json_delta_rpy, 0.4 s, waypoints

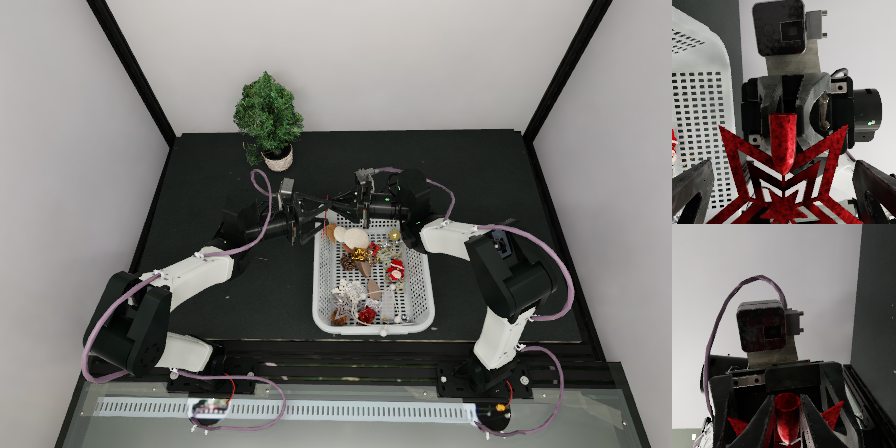R 330 33 225, 10 100 -1, -2 -1 -100, 13. L 301 47 225, 33 -94 -11, -4 -13 99, 73. Camera -182 -16 941, 54 4 -84, 2 -100 -4

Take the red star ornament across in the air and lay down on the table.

{"right": {"position": {"x": -0.3, "y": 0.3, "z": 0.0}, "grip": 0.00}, "left": {"position": {"x": 1.3, "y": -1.0, "z": -0.6}, "rotation": {"roll": -0.1, "pitch": 0.2, "yaw": 0.5}, "grip": 0.77}}
